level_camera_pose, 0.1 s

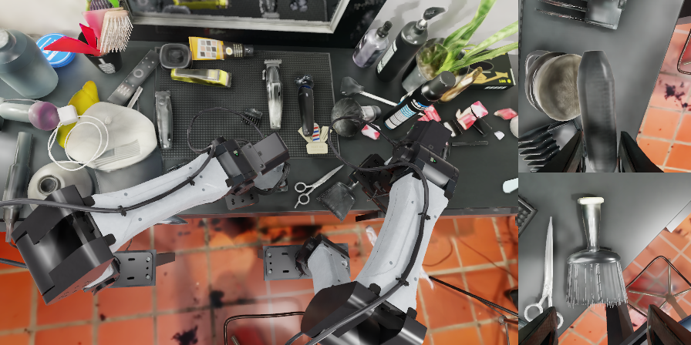R 317 683 131, 10 99 9, 69 -1 -72, 59. L 38 736 134, 12 99 4, 26 1 -97, 24. Camera 814, 11 97 22, 99 -11 0
R579671283510599509569499428059 L510684283512599504526501403024

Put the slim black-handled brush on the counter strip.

R579671283510599509569499428060 L521692279513599500496500400000
